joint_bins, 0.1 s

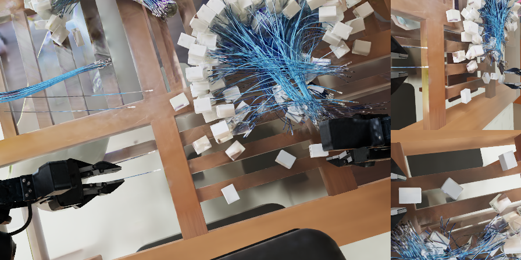R joints 45 -54 -12 -150 18 49 69, 217 -273 54, 8 33 -94, 97 -23 0, 35. L joints 7 55 -20 -115 14 10 -64, 300 144 47, -7 -82 -57, -100 8 0, 18. Camera 191 16 909, 16 -6 -98, -32 -95 0

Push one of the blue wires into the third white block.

127 128 130 129 128 129 127 82 128 127 127 128 127 128 129 40
